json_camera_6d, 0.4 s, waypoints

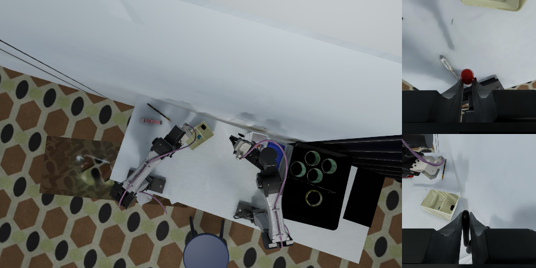R 129 18 1104, -75 -57 33, 55 -82 -18, 10. L -156 74 1322, 10 -2 99, 68 73 -6, 13. Camera 1471, -1 -6 -100
{"right": {"position": [0.129, 0.018, 1.104], "rotation": [-0.371, -0.047, -0.927, 0.546, -0.819, -0.177], "gripper": 0.010}, "left": {"position": [-0.156, 0.074, 1.322], "rotation": [0.725, -0.684, -0.086, 0.681, 0.730, -0.059], "gripper": 0.013}}

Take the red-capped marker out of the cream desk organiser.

{"right": {"position": [0.129, 0.019, 1.104], "rotation": [-0.372, -0.047, -0.927, 0.545, -0.819, -0.177], "gripper": 0.000}, "left": {"position": [-0.220, 0.100, 1.402], "rotation": [0.382, -0.893, 0.236, 0.921, 0.388, -0.023], "gripper": 0.000}}
